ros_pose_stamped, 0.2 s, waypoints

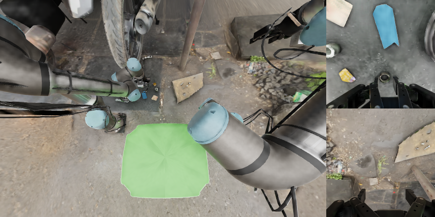R 373 -468 413, 48 0 -88, -3 100 -2, 88. L 383 200 20, 24 2 -97, -9 100 0, 36. Camera -110 6 744, 32 1 -95, 3 -100 -1
right_pose: {position: {x: 0.3727, y: -0.4676, z: 0.4130}, orientation: {x: -0.016, y: 0.968, z: -0.006, w: 0.249}}
right_gripper: {position: 0.0876}
left_pose: {position: {x: 0.3825, y: 0.1996, z: 0.0195}, orientation: {x: -0.043, y: 0.992, z: 0.004, w: 0.122}}
left_gripper: {position: 0.0359}

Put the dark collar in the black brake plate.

left_pose: {position: {x: 0.3825, y: 0.1996, z: 0.0146}, orientation: {x: -0.043, y: 0.992, z: 0.006, w: 0.121}}
left_gripper: {position: 0.0364}
